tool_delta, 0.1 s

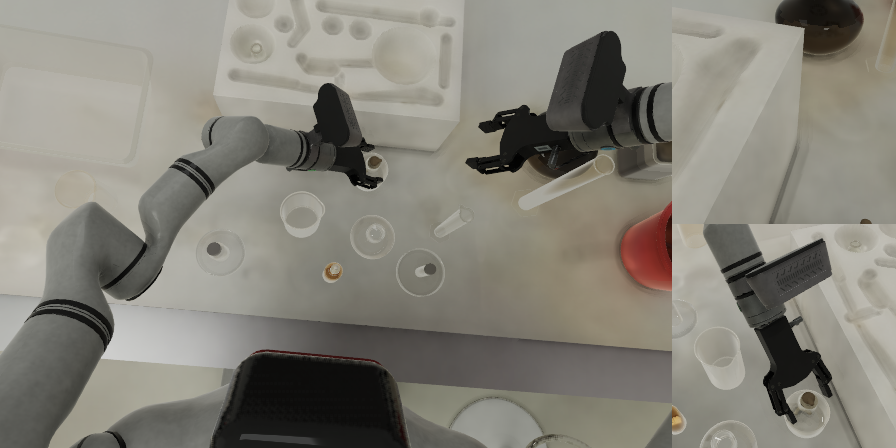R 247 561 232, -45 87 19, 38 -1 93, 53. L 115 774 275, 67 72 16, 23 0 -97, 61. Camera 854, 6 98 20, 100 -6 0

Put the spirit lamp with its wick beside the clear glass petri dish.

R500500500500500500501 L501500500500500500497
